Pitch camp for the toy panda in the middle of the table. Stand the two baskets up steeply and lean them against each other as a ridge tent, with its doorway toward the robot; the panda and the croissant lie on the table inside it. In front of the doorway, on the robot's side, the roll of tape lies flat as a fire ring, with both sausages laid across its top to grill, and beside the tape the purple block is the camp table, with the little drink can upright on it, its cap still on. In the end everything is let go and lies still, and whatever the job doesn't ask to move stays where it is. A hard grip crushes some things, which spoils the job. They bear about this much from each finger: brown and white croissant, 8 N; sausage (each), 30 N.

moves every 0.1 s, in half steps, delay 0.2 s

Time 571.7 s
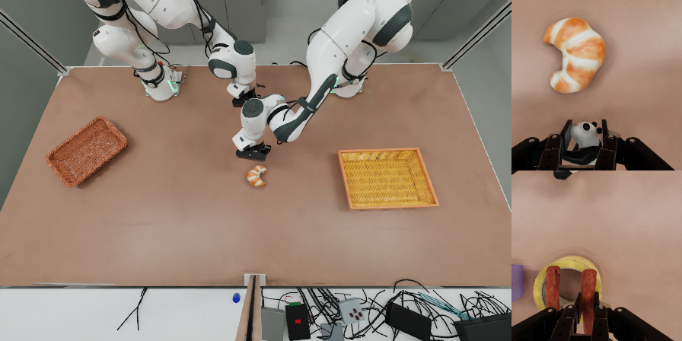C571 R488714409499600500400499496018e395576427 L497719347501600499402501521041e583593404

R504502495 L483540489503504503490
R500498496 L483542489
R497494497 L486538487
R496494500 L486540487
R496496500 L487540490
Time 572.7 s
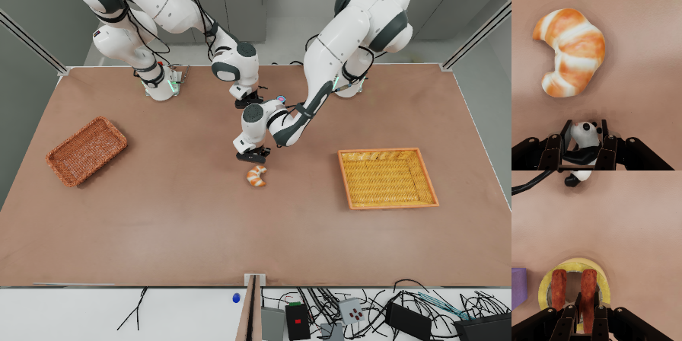C571 R490716409499600500400499497018e397578425 L496724347501600499402501522041e582596402

R496496500 L487522490
R496496500 L490518493
R496496500 L493510497
R496496500 L497502501
R495496502 L500502504
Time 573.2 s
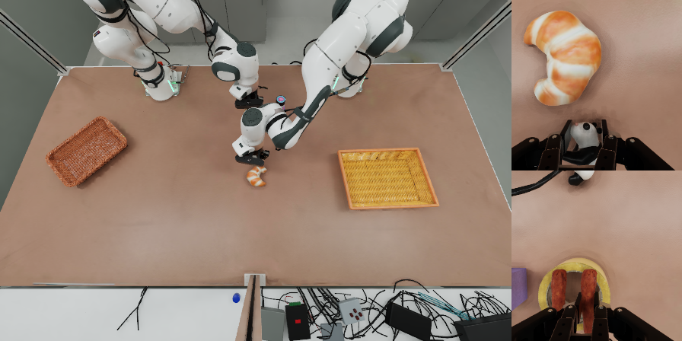C571 R490716409500600500400499497018e397577425 L495727345500600499403500523041e581599401

R495498502 L501502507
R493498501 L501500507
R493500501 L501500507
R496500500 L502500505
L502500505
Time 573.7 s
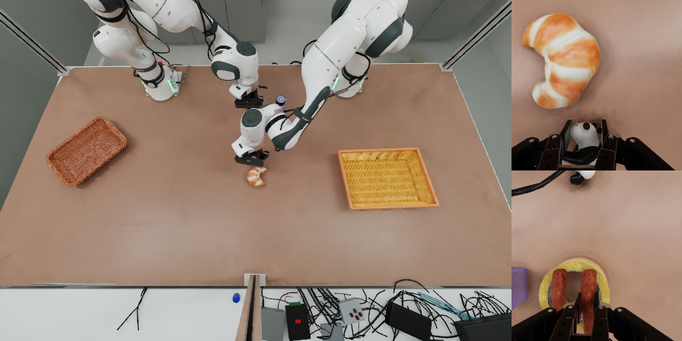C571 R490715409499600499400499497018e397577426 L495727345500600499403500523041e580599401

L502500505
L502500505
L502500505
R500500500501500498514 L502500505503500499515
R500500500501500498509 L502500505503500499515
R500500500501500498509 L503500503501500498515
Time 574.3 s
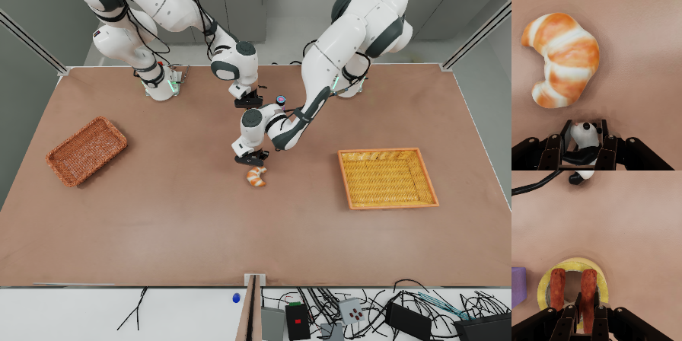C571 R489715409499600499400499497018e397577426 L494727345500600500403500523041e580599401

L501500503501500498509
R500492500 L501488498
R502484501 L502478496
R496470498 L502456496
R490458498 L502436496
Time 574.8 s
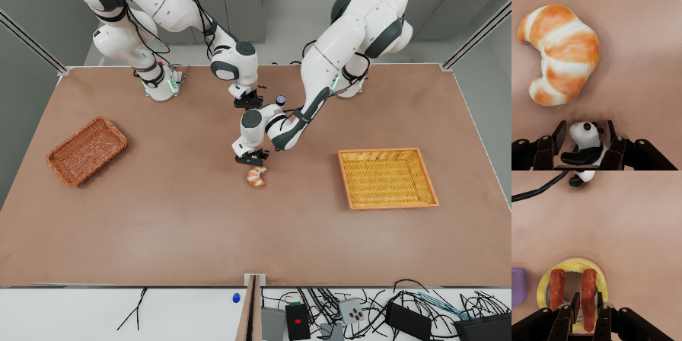C571 R489715409500600499400500497027e396576427 L495728346500600501403500523056e580599401

R470456494504502502514 L512420497498504499487
R452456490505504504514 L525410498496506498487
R432466482504504506513 L550420500496510498487
R419478476504506506500 L574434505496514498500
R411488475507506505500 L597454511497518497500
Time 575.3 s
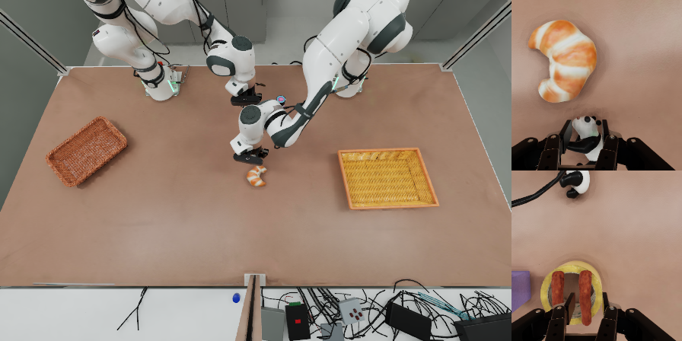C571 R485708406500600498400500501041e391573430 L495719345500600500403500525043e582595403

R407492474507506505500 L611468515495520496500
R407492474505506504500 L615474516494522498500
R411492473506508502500 L615474516492524499500
R414490472504508502500 L615474516490526498500
R417490471504506502500 L615472516488526497500
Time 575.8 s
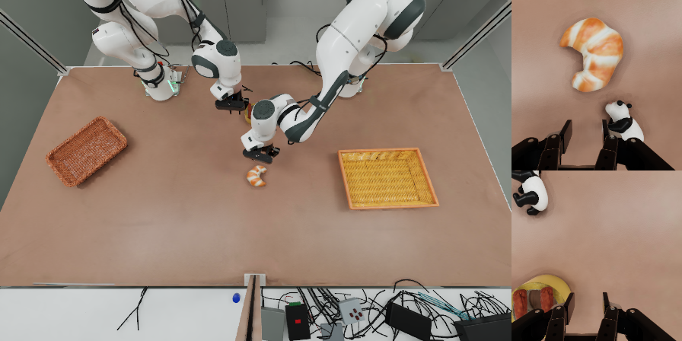C571 R468708399495600500400495508041e385569437 L510716345503600500407503537043e590587406

R417488469504506500500 L614470513488526497500
R417488469504506500500 L614470513486526496500
R417488469504506500500 L615470512486526496500
R419488470504508500500 L615470510486528496500
R421488471504508500500 L615470510487528495500
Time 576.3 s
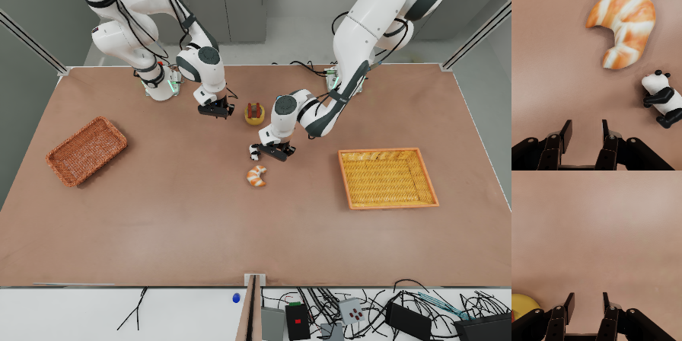C571 R451708393492600501401492515041e379566443 L528715347503600497414504550043e598578411

R421488471504506500500 L615470510487528495500
R421488471504506500500 L613470511485528494500
R421488471504506500500 L613472511484528496500
R421488471504506500500 L613472511484528496500
R420488473506506501500 L613472511484528496500
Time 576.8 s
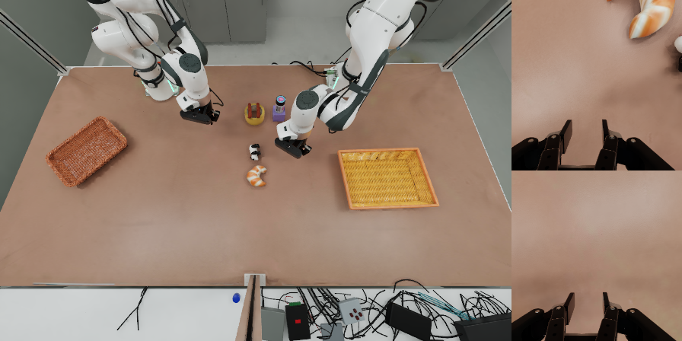C571 R434707386490600502403490522041e375565447 L546713348505600494423507563043e606572417

R420488473506506501500 L613470509485528494500
R423488472507506499500 L613470509485528494500
R423488472507506499500 L613470509485528494500
R421488471506506501500 L613470511485528494500
R421488471506506501500 L613470511485528494500
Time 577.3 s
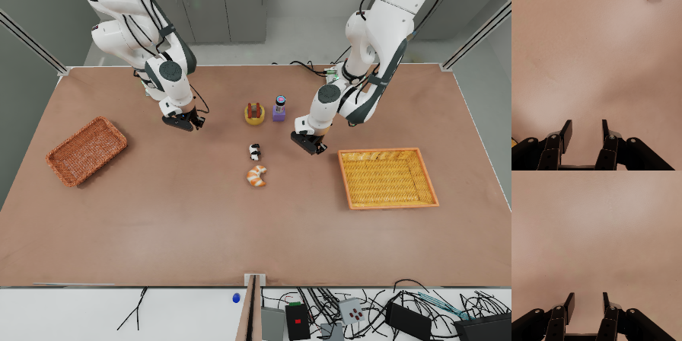C571 R419707380488599503405488528041e373564450 L562713349505599490432510573043e612568424

R420488468504506500500 L613470511485528494500
R419488466504504502500 L610470512485528494500
R415488464504504502500 L610472512485526494500
R413488463503504503500 L609472514487526495500
R412488463505502504500 L607472513487528495500
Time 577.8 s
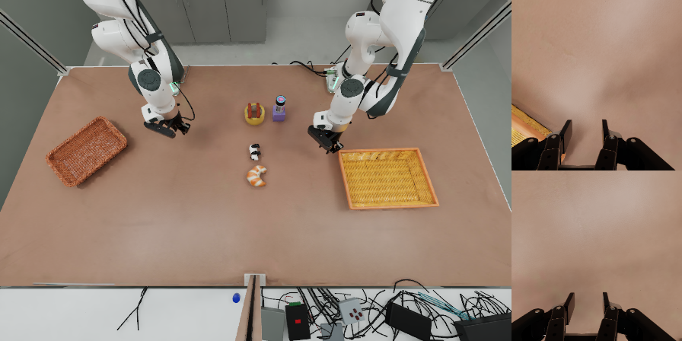C571 R402707373488599506408487537041e370564450 L582711349505599486446515583043e617564431

R412490463504502506500 L607472513487528495500
R413490463505502504500 L605472514487528495500
R415490460505502504500 L602472515487526495500
R414490457505502504500 L601472517487526495500
R415490455505504504500 L600472516486526496500
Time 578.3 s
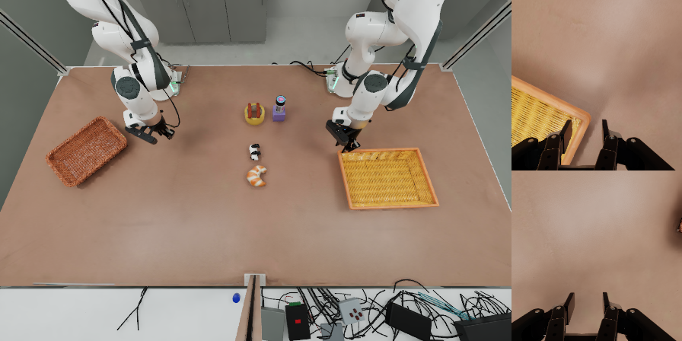C571 R385706367486599508411484543041e368564449 L601710350504598482460518590043e622563437

R414492451505504504500 L599472518486528496500
R414494451507504503500 L597472517487528495500
R415498449507502503500 L594474518487526495500
R414502446509502504500 L593472517489526495500
R415508444509502504500 L590474519488526497500
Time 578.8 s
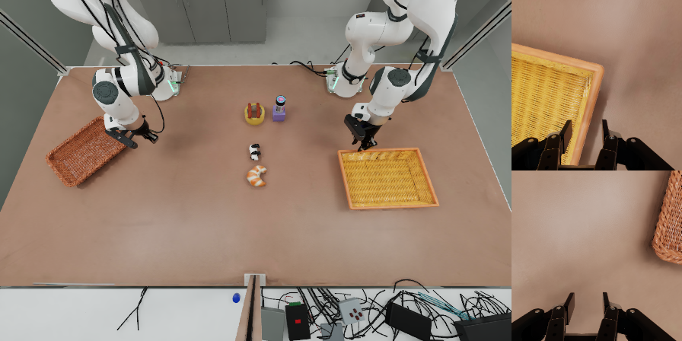C571 R369704361484598508415482550041e366564447 L620709351503597477475523594043e627562441

R415510444510504502500 L588474518488526497500
R413512444510504502500 L582474517487526499500
R409512444510504502500 L567474517489524500500
R409512444509504504500 L555474514489522500500
R407512443509504504500 L530476511490518502500
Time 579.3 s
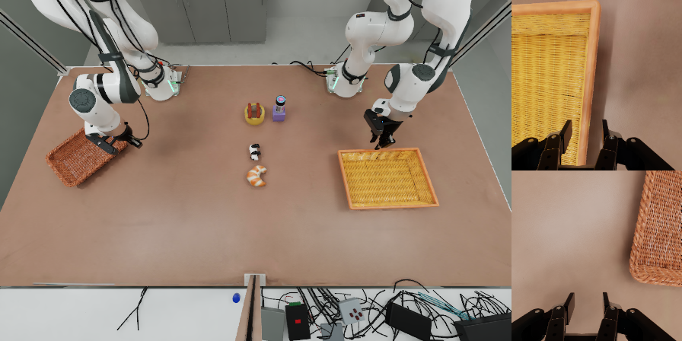C571 R353703355483598510419480556041e363564442 L641708352503596474491526596043e632562444

R407512443509502504500 L514476508490514502500
R407512443511502505500 L495478507491508505500
R404512444511504505500 L485480505491506505500
R404514444511504505500 L481480505493504506500
R402514443509504504500 L481480505493502506500
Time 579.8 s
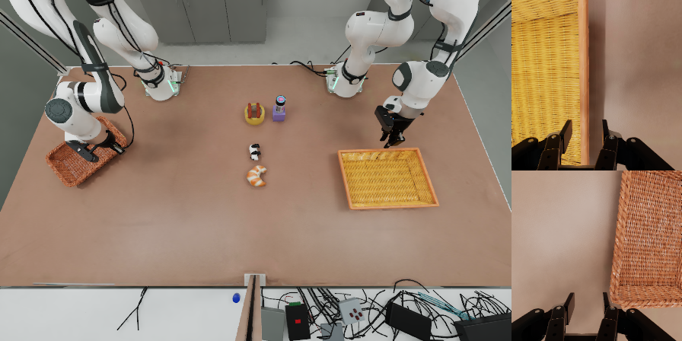C571 R339703349482598512423478560041e360566435 L648708353503596473498528596043e635562446

R408514446509502504500 L482480506493502506500
R416516451510502502500 L482480506494502504500
R427516456510500502500 L485482505494502504500
R448516465510498502500 L488484503494502504500
R457514469510496502500 L493488501
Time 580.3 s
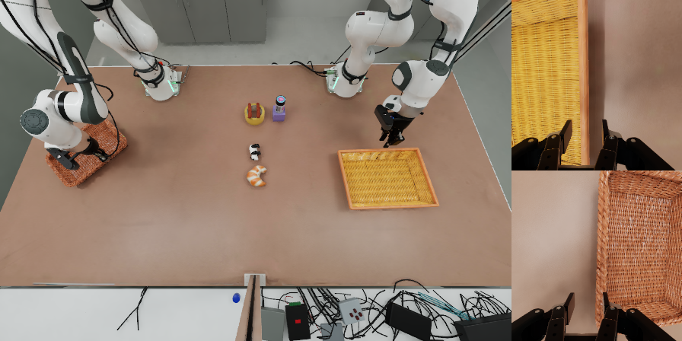C571 R323702341481597514429476566041e356568428 L646707353501596471499529596043e636562448

R460514472508496501500 L498494499
R461512475507494503500
R460512477507494503500 L503504497
R462514477508494501500 L503506497
R467514480508494501500 L503506497
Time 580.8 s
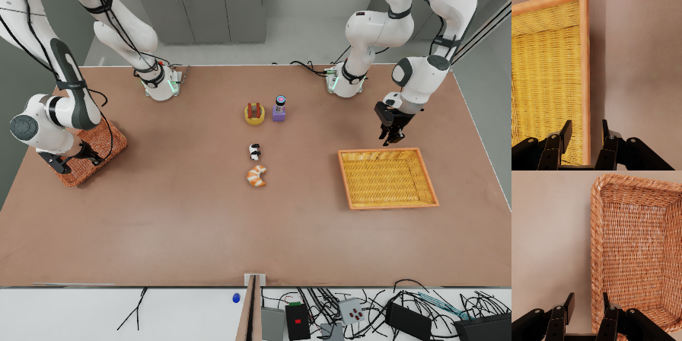C571 R318702339480597515430475567041e354570424 L645704354499595469499531595043e637562452

R467514480508494501500 L503506497
R467516480508496501500 L503506497
R469514480510496502500 L505506498
R473516482510494502500 L505506498
R477516482508494501500 L505506498
